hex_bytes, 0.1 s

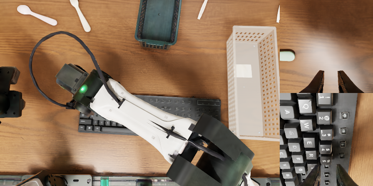R -97 662 110, 0 100 8, 6 -8 99, 19. L -355 626 101, 1 99 16, 100 0 -1, 18. Camera 719, -2 98 21, 100 2 0

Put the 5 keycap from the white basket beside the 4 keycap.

8187C179084788E800CC8800800800800800800D00
